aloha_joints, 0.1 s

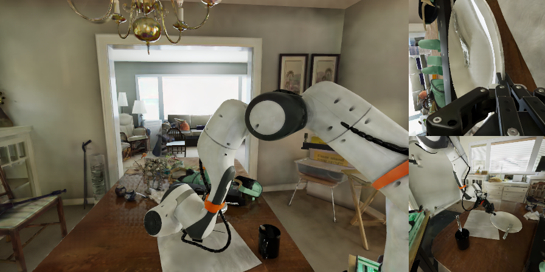R joints 10 49 1 -99 -80 115 55, 653 -77 86, 23 -86 -46, -12 44 -89, 3. Camera 127 535 605, 61 -77 -18, -79 -62 0
[0.172, 0.861, 0.024, -1.729, -1.389, 2.001, 0.965, 0.03]

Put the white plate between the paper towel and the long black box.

[0.119, 0.876, -0.012, -1.732, -1.459, 2.103, 0.964, 0.00]
